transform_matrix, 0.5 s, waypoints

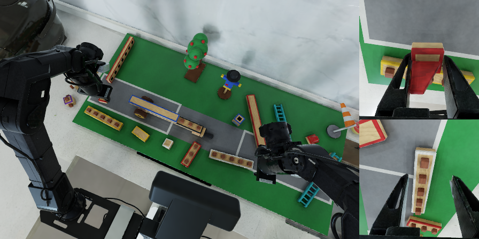R 301 -206 100, 1 0 -100, -98 -17 -1, 49. L 344 389 75, -1 -2 -100, 12 -99 2, 31. Camera 179 19 740, 27 10 -96, 35 -94 0
right matrix: 0.173 -0.985 0.007 0.301 -0.985 -0.173 0.002 -0.206 -0.001 -0.008 -1.000 0.100; gripper: 0.049
left matrix: 0.993 0.120 -0.014 0.344 0.120 -0.993 -0.018 0.389 -0.016 0.016 -1.000 0.075; gripper: 0.031

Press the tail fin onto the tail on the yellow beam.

right matrix: 0.660 -0.721 0.211 0.271 -0.743 -0.668 0.041 -0.267 0.111 -0.184 -0.977 0.171
left matrix: 0.998 -0.029 -0.061 0.264 -0.030 -1.000 -0.007 0.231 -0.061 0.009 -0.998 0.127; gripper: 0.000
